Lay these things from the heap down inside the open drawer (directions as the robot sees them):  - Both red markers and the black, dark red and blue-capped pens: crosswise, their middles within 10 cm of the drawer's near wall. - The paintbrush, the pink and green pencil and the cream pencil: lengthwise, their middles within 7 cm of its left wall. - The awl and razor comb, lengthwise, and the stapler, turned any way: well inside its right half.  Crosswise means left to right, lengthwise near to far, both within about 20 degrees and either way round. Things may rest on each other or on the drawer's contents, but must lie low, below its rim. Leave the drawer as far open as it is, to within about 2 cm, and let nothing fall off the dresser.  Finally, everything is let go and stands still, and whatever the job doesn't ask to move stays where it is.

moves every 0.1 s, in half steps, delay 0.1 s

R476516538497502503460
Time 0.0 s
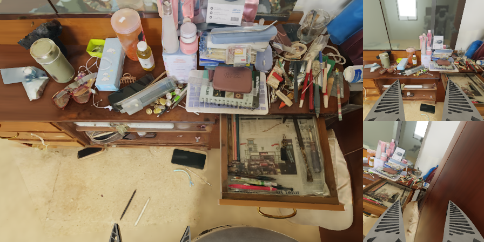C567 R617614224508535593593463505118e600548070 L483616243503537593600497498119e475564081

R451534578494506506460
R442532605494506506460
R449524611495506507460
R450522612496506505460
R446524612496506505477
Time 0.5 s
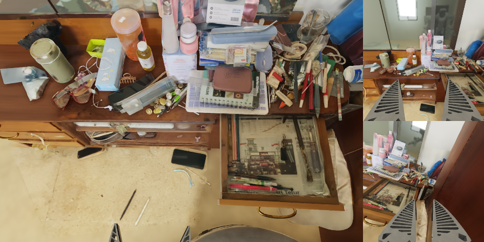C567 R604624242510543590595470504034e598576081 L483616243503537593600497498120e475564081

R448526613495508507493
R452526613495508507500
R458524615494510506500
R459524617493510508500
R464520621492510510500
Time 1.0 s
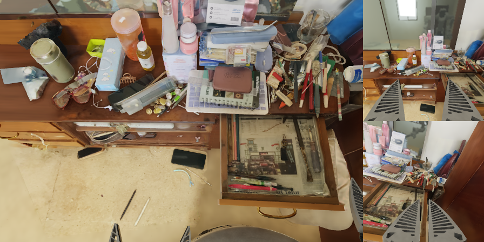C567 R590635267512551585597476501019e586604113 L483616243503537593600497498120e475564081

R468518622490510511500
R474514624489512513500
R479512628489512513500
R483510628487510514500
R485508628487510514500
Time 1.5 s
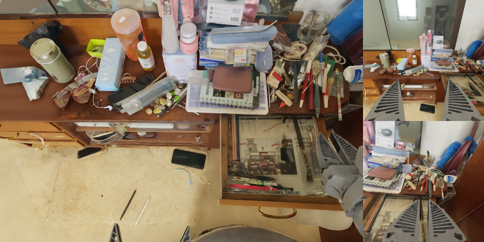C567 R585642296514561578599485494019e570607151 L483616243503537593600497498120e475564081

R482504629487510514500
R480504631487510514500
R480502631488510515500
R477498634488510515500e516416649
R489488585495506507500
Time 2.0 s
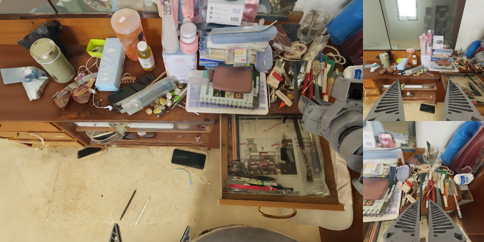C567 R582649325512574566599497485019e564594186 L483616243503537593600497498120e475564081

R501476540
R502490507
R501496503
R501496503
R499496502
R499496502
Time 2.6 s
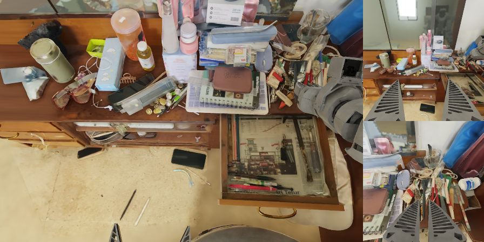C567 R581648333512574566599498484019e566588197 L483616243503537593600497498120e475564081

R499496502
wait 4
R502512513493500502500
R505526527489500502500
R508530530489500502500
R508530526491500501500e535478546
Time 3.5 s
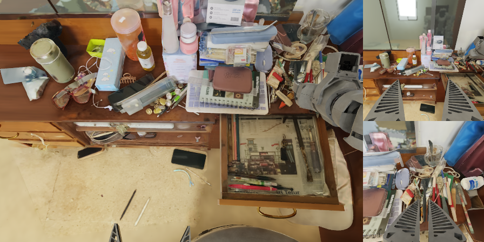C567 R581651336511578562599499484019e568585202 L483616243503537593600497498120e475564081

R505526517e534492529
R518522508
R510520501
R503518499
R498518499e520506505
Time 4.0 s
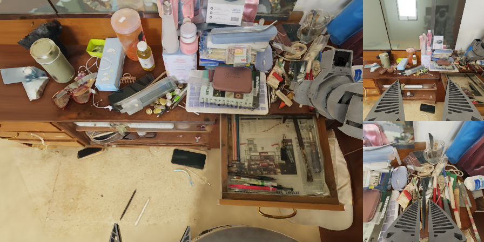C567 R583656339512579560599498483019e573582207 L483616243503537593600497498120e475564081

R499520497e521510505
R514516496
R508510494
R502508494
R502508494
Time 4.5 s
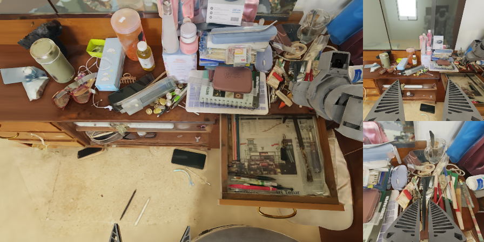C567 R582657340511579560599499484019e575584207 L483616243503537593600497498120e475564081

R500510494
R500510494
R499506496
R499504497
R499504497
hold
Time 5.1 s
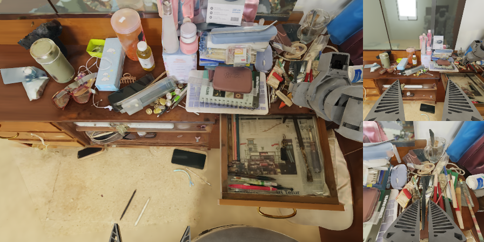C567 R582658339511579560599498484019e575584207 L483616243503537593600497498120e475564081

hold
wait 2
R500500500497500501480
R500500500497500501480
R501496503500500500492
R501496503500500500492
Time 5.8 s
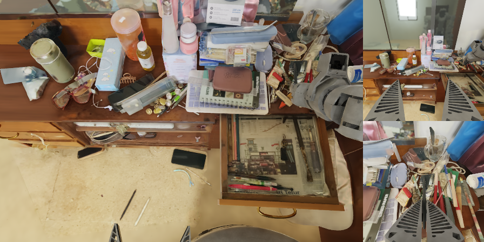C567 R582659339511580559599498484008e575584207 L483616243503537593600497498119e475564081

R502498501500500500492
R500480500503500499492
R500462500506500500492
R497458490509500499492
R498462482510500497492
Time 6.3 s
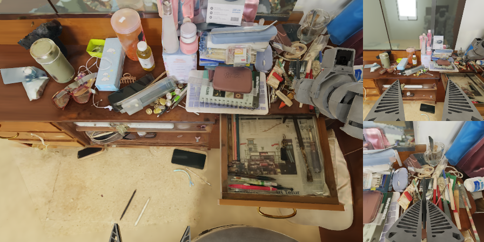C567 R582653340511578562599499484008e575585206 L483616243503537593600497498119e475564081

R495468473510500497492e509544461
R499470468510500497492e515548457
R510490476
R506504487
R499506496
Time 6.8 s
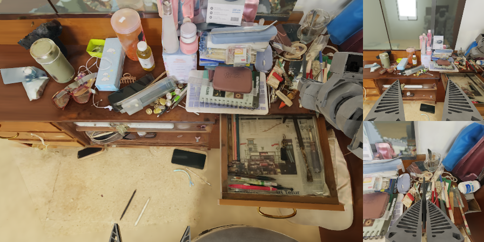C567 R582645335512573567599499483008e575593198 L483616243503537593600497498119e475564081

R499504497
R499504497
R499504497
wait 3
R499500502e500500500
R504500506504500501492e501504496
R512500515508500503492e503510491
